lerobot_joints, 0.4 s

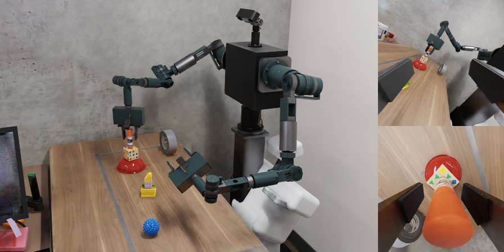R joints -29 86 49 -53 38 103 -31, 584 -184 172, 0 0 -100, 87 -50 0, 54. L joints -100 -70 94 -81 -119 83 56, 480 272 236, 10 -99 14, -82 -1 57, 80. Camera 944 1675 914, -32 -88 -34, -94 34 0
{"right_j1.pos": -29.1, "right_j2.pos": 85.6, "right_j3.pos": 49.4, "right_j4.pos": -53.2, "right_j5.pos": 37.8, "right_j6.pos": 103.0, "right_j7.pos": -30.9, "right_grip.pos": 68, "left_j1.pos": -99.7, "left_j2.pos": -69.6, "left_j3.pos": 94.2, "left_j4.pos": -80.7, "left_j5.pos": -118.8, "left_j6.pos": 83.4, "left_j7.pos": 56.2, "left_grip.pos": 100}

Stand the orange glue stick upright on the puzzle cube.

{"right_j1.pos": -26.9, "right_j2.pos": 82.9, "right_j3.pos": 50.7, "right_j4.pos": -62.3, "right_j5.pos": 41.2, "right_j6.pos": 111.4, "right_j7.pos": -27.3, "right_grip.pos": 68, "left_j1.pos": -99.7, "left_j2.pos": -69.6, "left_j3.pos": 94.2, "left_j4.pos": -80.7, "left_j5.pos": -118.8, "left_j6.pos": 83.4, "left_j7.pos": 56.2, "left_grip.pos": 99}
